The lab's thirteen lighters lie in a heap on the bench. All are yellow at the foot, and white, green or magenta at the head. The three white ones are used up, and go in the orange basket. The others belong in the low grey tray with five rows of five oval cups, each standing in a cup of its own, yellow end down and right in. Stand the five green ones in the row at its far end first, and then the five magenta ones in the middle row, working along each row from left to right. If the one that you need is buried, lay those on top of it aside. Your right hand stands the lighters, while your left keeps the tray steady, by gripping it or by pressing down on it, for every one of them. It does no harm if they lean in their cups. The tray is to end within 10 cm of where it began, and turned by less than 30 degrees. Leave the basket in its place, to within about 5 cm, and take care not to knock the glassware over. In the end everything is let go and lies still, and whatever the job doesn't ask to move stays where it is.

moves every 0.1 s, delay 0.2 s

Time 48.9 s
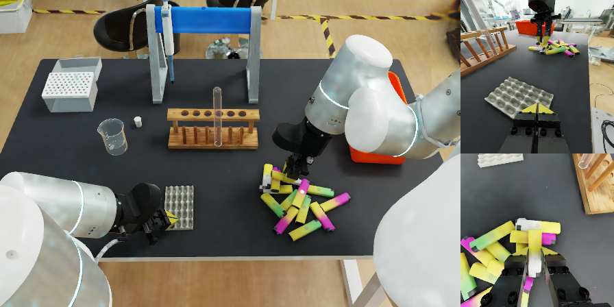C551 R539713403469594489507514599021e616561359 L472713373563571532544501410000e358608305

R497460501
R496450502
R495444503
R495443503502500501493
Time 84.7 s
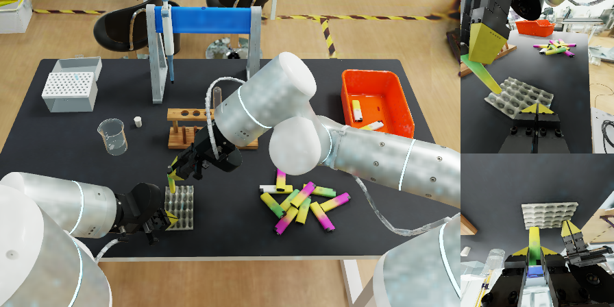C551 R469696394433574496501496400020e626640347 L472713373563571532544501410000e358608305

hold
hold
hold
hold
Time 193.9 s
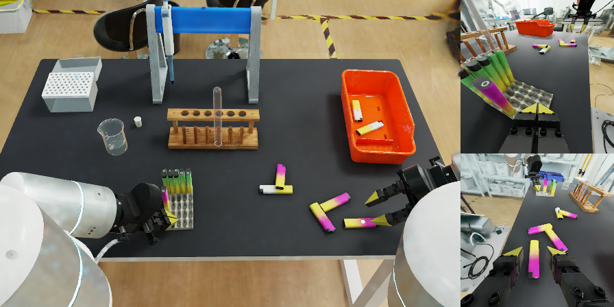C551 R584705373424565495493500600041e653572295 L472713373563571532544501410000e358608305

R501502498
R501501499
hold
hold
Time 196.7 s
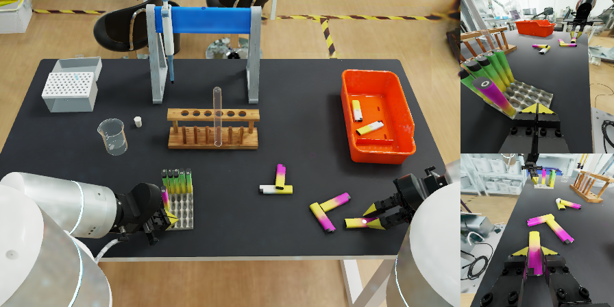C551 R583713373425566496495501600020e653576297 L472713373563571532544501410000e358608305

R498466502
R498478502
R498491502
R497498500
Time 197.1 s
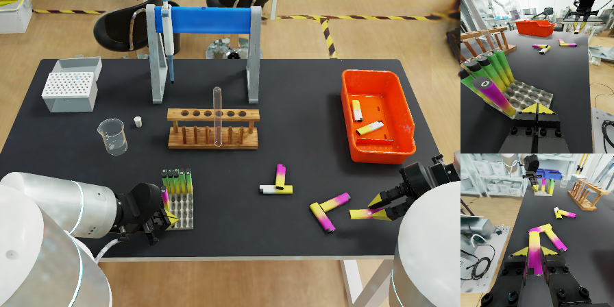C551 R583702373425566496495501600020e651568294 L472713373563571532544501410000e358608305

R498498500
R498498500
R498499500
hold
hold
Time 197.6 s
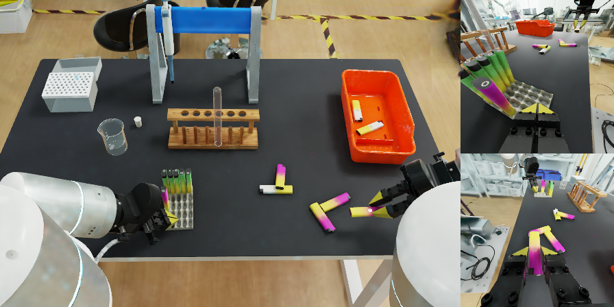C551 R583701373425566496495501600020e651567294 L472713373563571532544501410000e358608305

hold
R493499501502497501490e501503502
R476498503508488501490e502508510
R453496505516475502490e503515521
R430491507523464504490e503522532
R415486507530456505490e502528540
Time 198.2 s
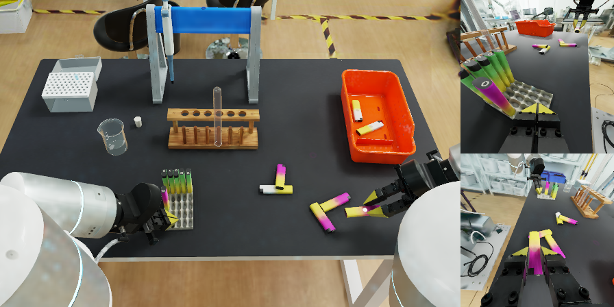C551 R578701373425566493484493598020e651569296 L472713373563571532544501410000e358608305

R407481505535452507490e499531545
R404476503538450509490e496533548
R407473502539449510490e493533549
R413469501539452511490e490531547
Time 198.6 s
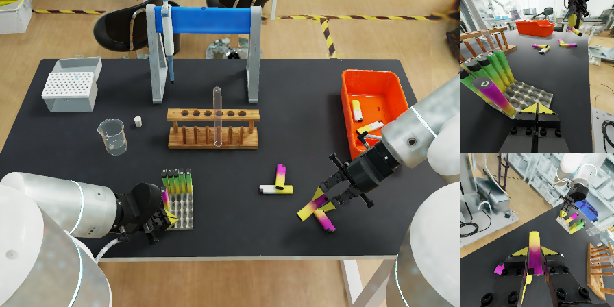C551 R547697374431568477434453558020e652580310 L472713373563571532544501410000e358608305

R423469502537458511490e488527542
R436471500532465509490e488523536
R451476500525473507490e489518528
R469483501515484504490e492511518
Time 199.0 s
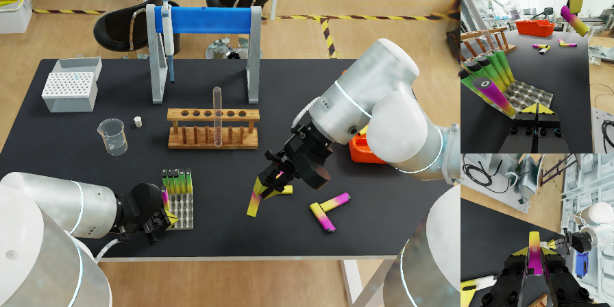C551 R516687374439574473429433479020e649591325 L472713373563571532544501410000e358608305

R486492501506494502490e496504509
R496498500
hold
hold
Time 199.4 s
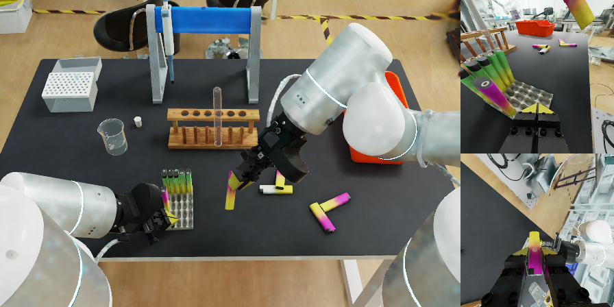C551 R506681374440576475439436453020e647595332 L472713373563571532544501410000e358608305

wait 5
R497504501502497501490e499504503
R490512504509491503490e496518508
R479523508518484505490e492537514
R468530510525479507490e487551519
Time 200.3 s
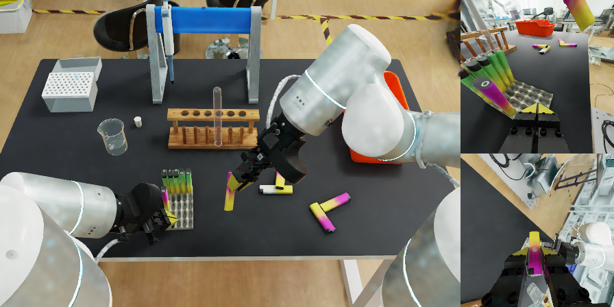C551 R505682374440576475442437448020e646598333 L472713373563571532544501410000e358608305

R458533512529475509490e480558523
R452533512531473508490e474559524
R449529512531474507490e470555524
R451521511529476506490e470547521
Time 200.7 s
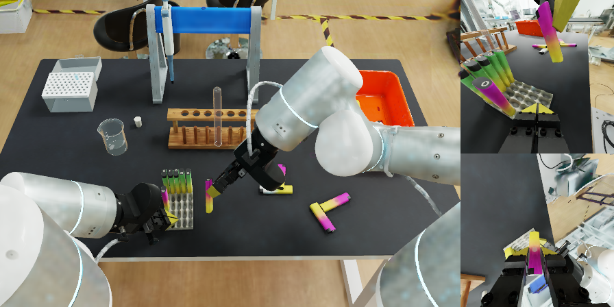C551 R491693378439578485471461412020e641616339 L472713373563571532544501410000e358608305

R460515509524482504490e474535517
R474509507514489502490e482521511
R489505503505496501490e492509505
R498502504
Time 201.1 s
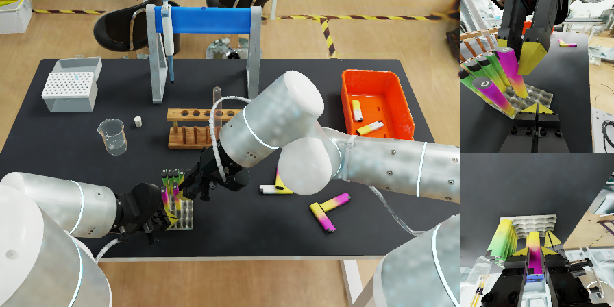C551 R474700382436576496503497400020e631632346 L472713373563571532544501410000e358608305

R501502502
R501501502
R501501502
R501501502
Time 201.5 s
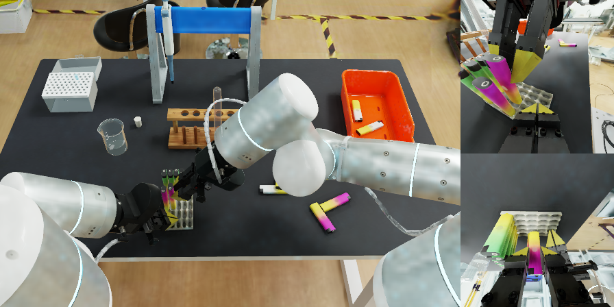C551 R472701383435576497505500400020e629634348 L472713373563571532544501410000e358608305

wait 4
R499501501
R498502502
R497503502
R496503501
R497502500
R498502500
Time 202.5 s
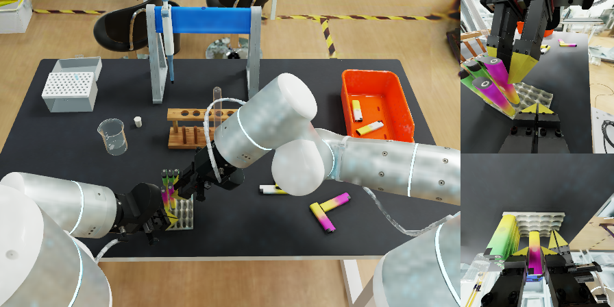C551 R472702384435576497505500400020e629635348 L472713373563571532544501410000e358608305

R499502500
R499502499
R499502499
R499502499
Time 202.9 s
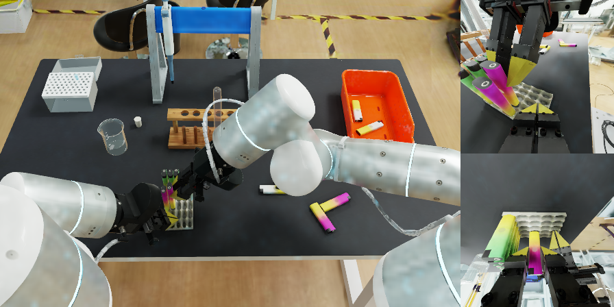C551 R471702384435576497505500400020e628635348 L472713373563571532544501410000e358608305

R500502500
R500502500
R499502500
R499503500
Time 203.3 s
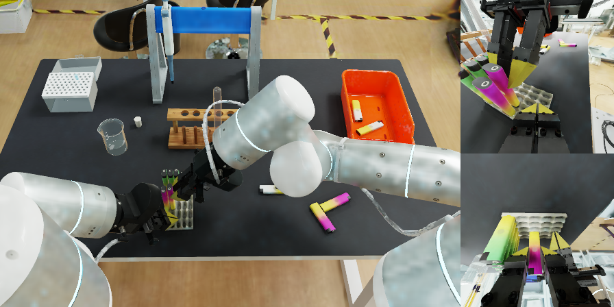C551 R471703384435576497505500400020e628636348 L472713373563571532544501410000e358608305

R500503500
R500503500
R500503500
R500502500
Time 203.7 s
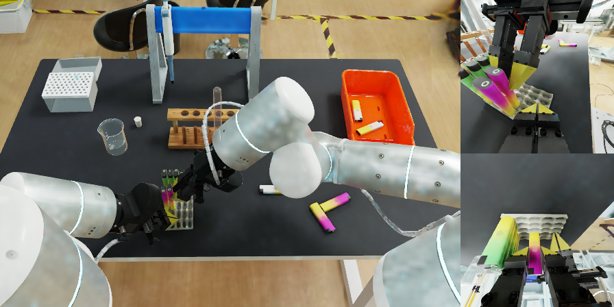C551 R471704384435576497505500400020e628636348 L472713373563571532544501410000e358608305

hold
hold
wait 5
R500500500500504500514
R500500499500508500508
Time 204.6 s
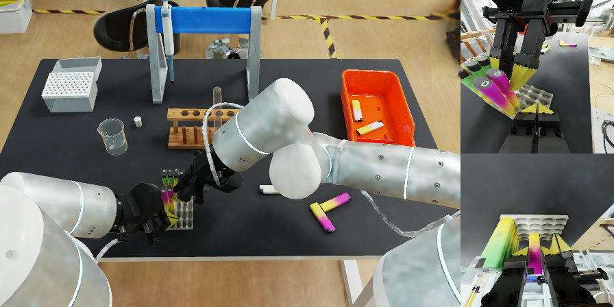C551 R471705384435576497505500400020e628637348 L472713373563571532544501410000e358608305

R500500498500505500500
R499500496
R504494498
R509489498
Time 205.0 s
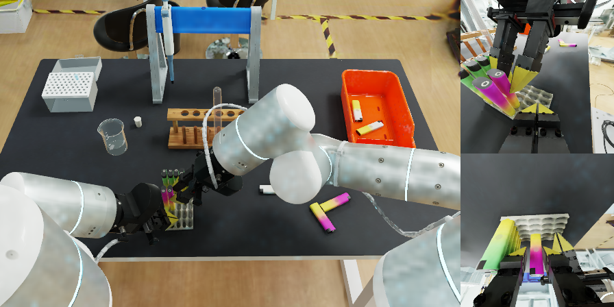C551 R471705384435576502498500400028e628637347 L472713373563571532544501410000e358608305

R509485499
R507484499
R506485499
R506485499
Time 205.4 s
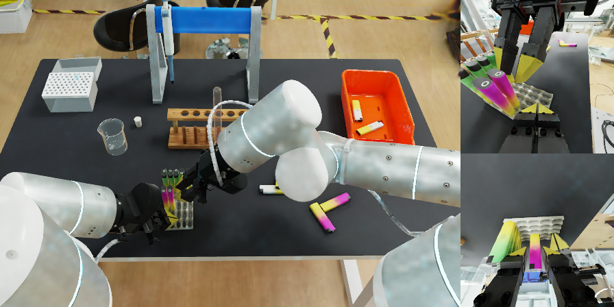C551 R474702384436576501498500400028e630634346 L472713373563571532544501410000e358608305

R507475499500500500514
R508463499500500500514
R504470500501500501509
R499484500
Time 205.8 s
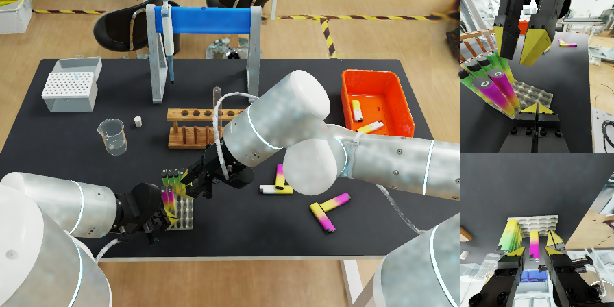C551 R477695384436577501498499400036e633630345 L472713373563571532544501410000e358608305

R499496498
hold
hold
hold
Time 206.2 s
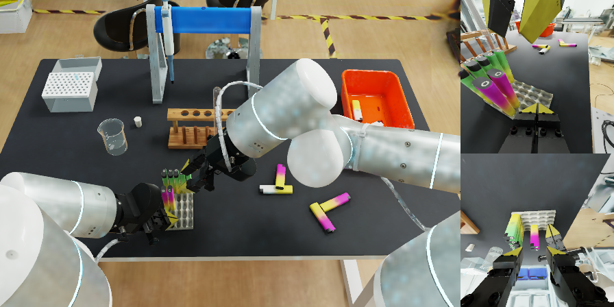C551 R478690384435576502498500400041e635627344 L472713373563571532544501410000e358608305

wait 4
R500500500499500500500e500500500
R500499499497502501500e501500499
R499497498495505503500e502501497
R500496496493508504500e504502494
R501497492490511505500e505502492
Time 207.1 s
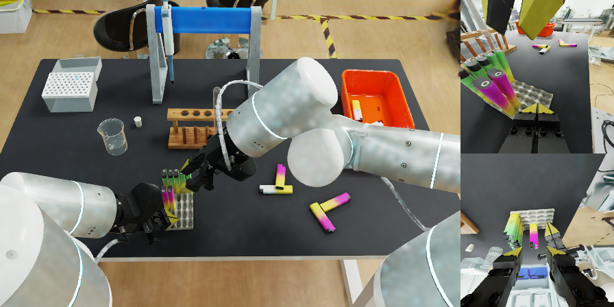C551 R478689384434575501495498400041e635627344 L472713373563571532544501410000e358608305

R500495491487513507500e506502491
R501495491485515508500e506503489
R503496491483517508500e507503487
R505494491480519509500e508503485
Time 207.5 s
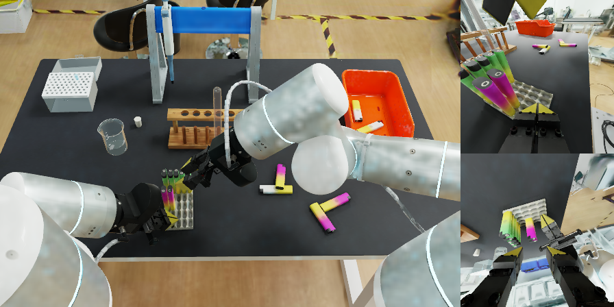C551 R477685383428569503479482404041e637627341 L472713373563571532544501410000e358608305

R507493492478521510500e509503484
R509494494477522511500e509504483
R511495496475523511500e509504482
R515497497473525512500e509504481
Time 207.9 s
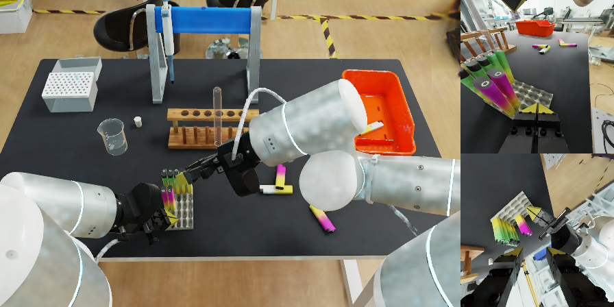C551 R479681382420559508457452424041e640628335 L472713373563571532544501410000e358608305

R518496499471526513500e509503479
R521500499469526513500e509503478
R525502502469527513500e509503478
R529505503469528514500e509503477
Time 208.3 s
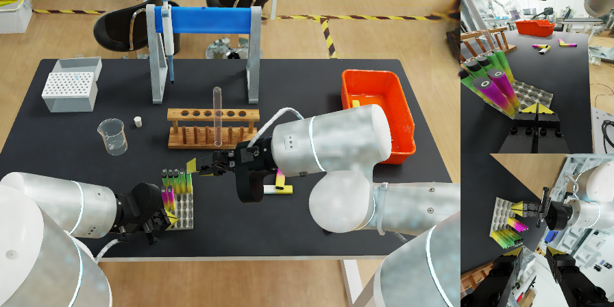C551 R485677384414548518449420469041e643629328 L472713373563571532544501410000e358608305

R532508502469529514500e508503477
R535512500468529514500e508502476
R538514501469529514500e507502476
R542518500469529515500e507502476
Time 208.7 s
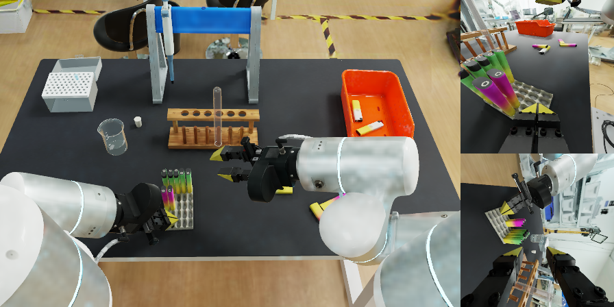C551 R497678387416541535467410527041e646630320 L472713373563571532544501410000e358608305

R546522499471529514500e506502477
R542522490470529515500e505501478
R544523490473528514500e505501479
R543524486474528514500e505500478
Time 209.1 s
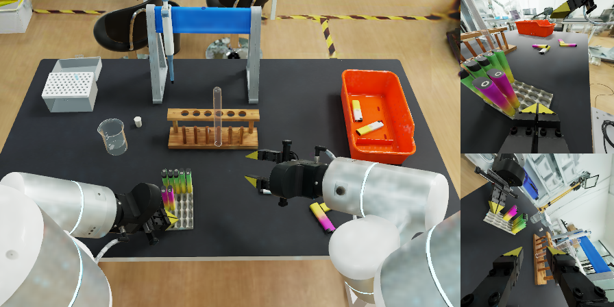C551 R516684390426542553509428569041e649631311 L472713373563571532544501410000e358608305

R547527486477528511500e504500478
R543526481478526512500e504500480
R538524478480524512500e504499480
R541525479482523508500e503499482
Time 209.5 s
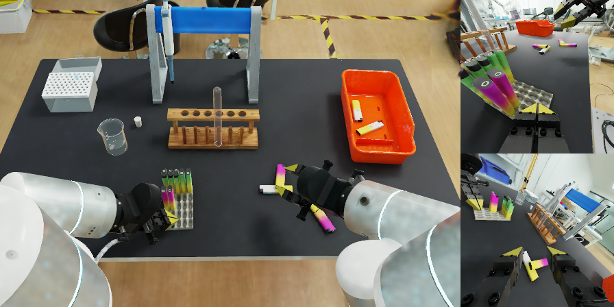C551 R535692387442549565552461576041e650631304 L472713373563571532544501410000e358608305

R537523478483522508500e502500484
R530518478486520508500e502500486
R527517479488517506500e501500487
R521515480490514505500e501500489
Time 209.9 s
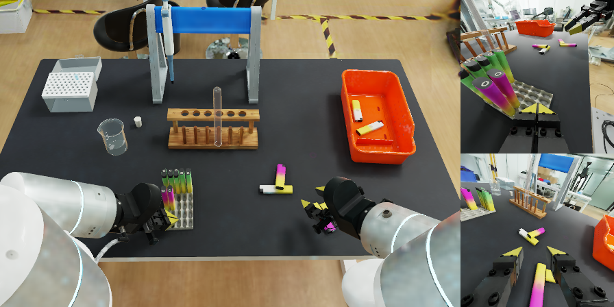C551 R551700380457558569579487560041e652631297 L472713373563571532544501410000e358608305

R517511483492511504500e501500491
R511509487494508503500e501500494
R507505492497505502500e500500496
R502503495e500500498
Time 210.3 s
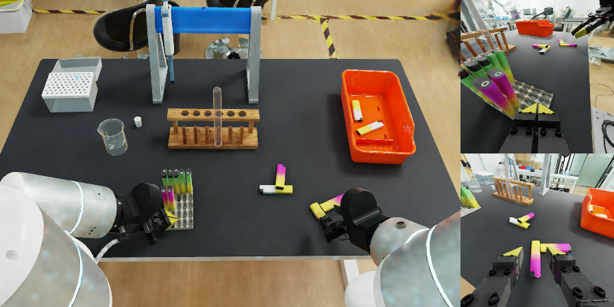C551 R560705374467564569590499544041e652630293 L472713373563571532544501410000e358608305

R501503497
R501503498
R500503499
R500503499
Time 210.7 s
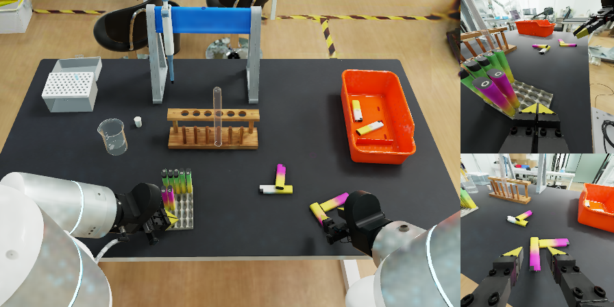C551 R561705372468565569591502541041e652630293 L472713373563571532544501410000e358608305

R500502499
hold
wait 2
R499505502499500500489
R499510504499500500489
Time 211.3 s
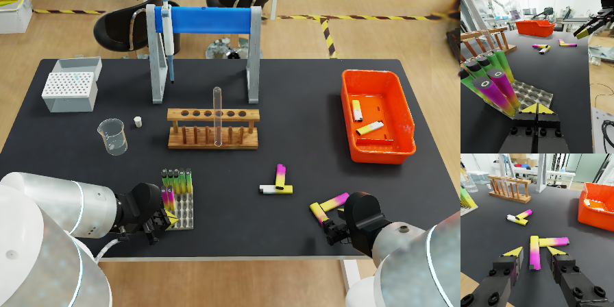C551 R561706372468565569591501541041e652631293 L472713373563571532544501410000e358608305

R498511505500500500493
R498511506
R498511506
R498510506
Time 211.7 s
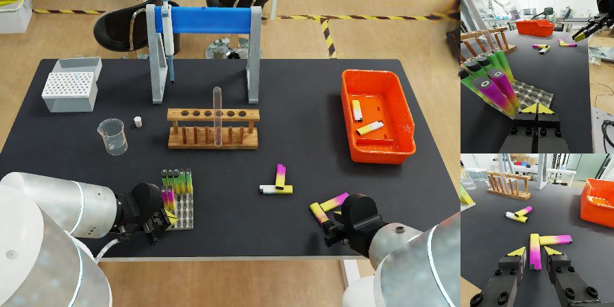C551 R560710373468566568591502541031e651633293 L472713373563571532544501410000e358608305

R499508505
R499507504
R500505503
R500503503
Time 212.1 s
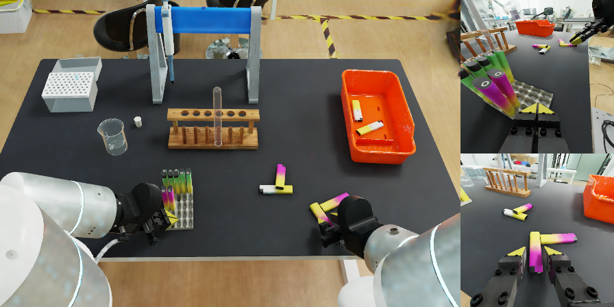C551 R560713374468566568591502541031e650636294 L472713373563571532544501410000e358608305

R500500502500500500481
R500499502500500500481
R500499501500500500489
R500499501500500500492
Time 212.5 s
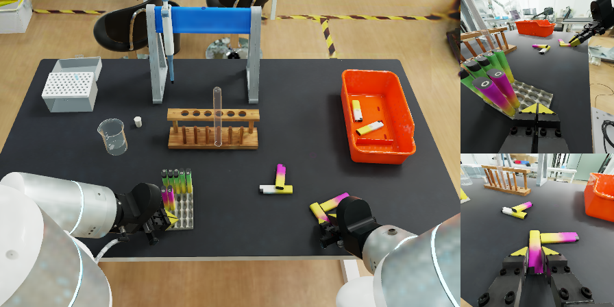C551 R559715375468566568591502541022e649637294 L472713373563571532544501410000e358608305

R500499501500500500492
R500499501500500500492
R500495500
R500491500
R499482500
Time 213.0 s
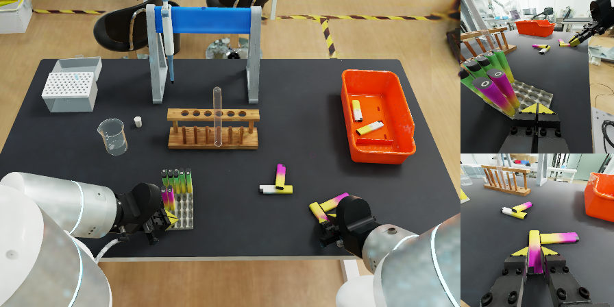C551 R560714375468566568591502541021e650636295 L472713373563571532544501410000e358608305

R498475500
R496469500
R495467500
R496478500
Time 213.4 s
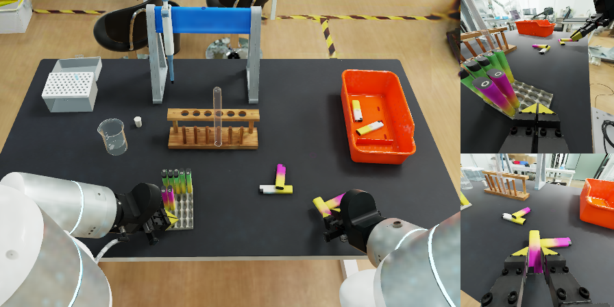C551 R561708375469566568592501540021e651632298 L472713373563571532544501410000e358608305

R496490500
R498499500
hold
hold
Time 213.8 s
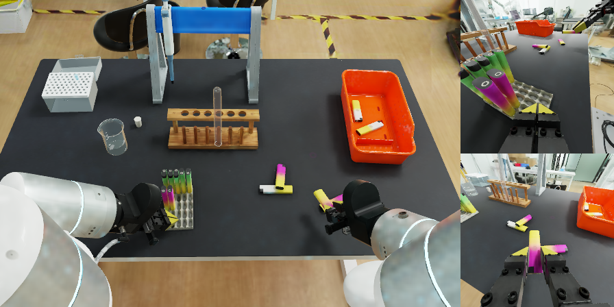C551 R560701375468566568591502541021e652628301 L472713373563571532544501410000e358608305

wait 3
R499499500501499500490e500501499
R496498503502497499490e500500501
R493498506503494497490e499501504
R487496509506490496490e499500507
R481494513508487495490e498500509
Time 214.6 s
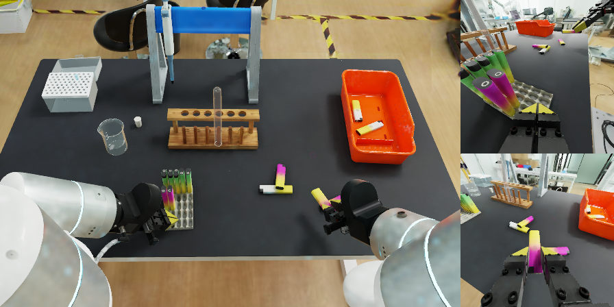C551 R558700376466565568590500544020e652628302 L472713373563571532544501410000e358608305

R479494515509484493490e498500511
R474490517511482492490e498500513
R470488518514480491490e497500516
R466487517515477490490e497499517
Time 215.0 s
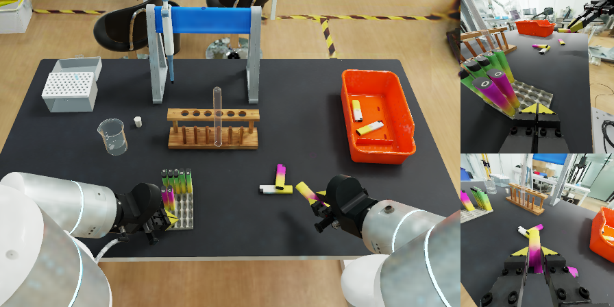C551 R550698380458561567578487561020e651628305 L472713373563571532544501410000e358608305

R464488517517475489490e496498518
R462486516519475489490e496498519
R462488515521473486490e495498521
R459488512522472486490e494498522
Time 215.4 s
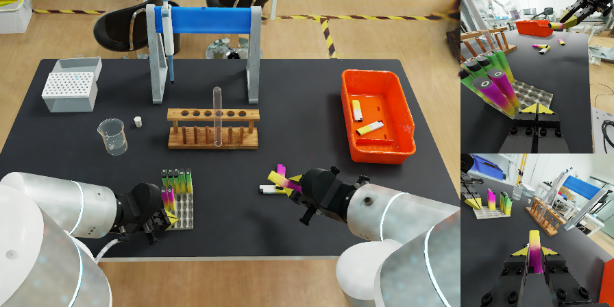C551 R535693385444554563550461578020e650627311 L472713373563571532544501410000e358608305

R456486510524471487490e493497523
R458489507526470485490e493497523
R461493507527470484490e492497524
R459491502527470486490e491497524
